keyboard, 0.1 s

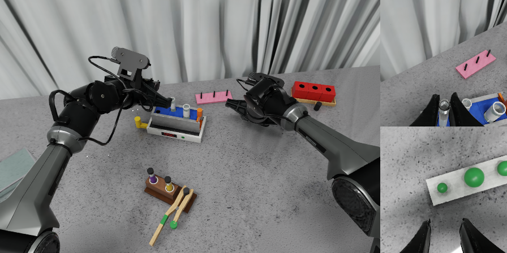R 187 610 496, 16 87 46, 92 4 -39, 24. L -92 479 494, 40 49 78, 89 -1 -45, 9. Camera 657, 0 80 60, 100 0 0

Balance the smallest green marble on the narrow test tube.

R> x1 L> a1 f2 x9
